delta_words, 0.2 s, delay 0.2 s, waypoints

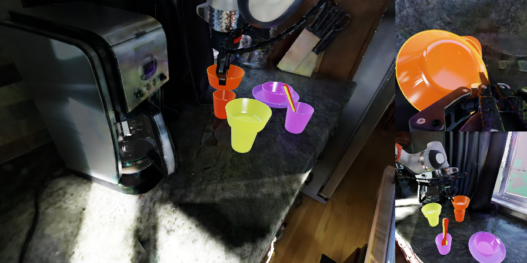R 81 266 606, 5 97 25, -20 26 -94, 4. Camera 422, 1 61 80, 100 -2 0

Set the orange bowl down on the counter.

R right 8 up 6 near 4 tipnear 1 close 4
